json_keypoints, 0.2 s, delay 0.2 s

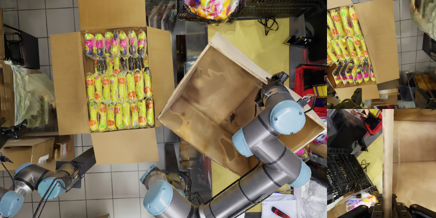R 617 -595 682, 38 -21 -90, -78 45 -43, 13. L 376 391 568, 49 1 -87, 0 100 1, 88. Camera 521 -227 1491, -4 0 -100, 9 -100 -1
{"right": {"points": [571.4, -570.1, 789.7, 630.0, -602.7, 688.8, 604.2, -587.7, 674.5]}, "left": {"points": [317.8, 389.8, 673.1, 376.3, 445.0, 569.1, 376.6, 337.4, 567.8]}}

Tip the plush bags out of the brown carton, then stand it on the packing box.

{"right": {"points": [608.4, -519.4, 748.7, 657.8, -542.0, 641.3, 642.9, -530.9, 633.9]}}
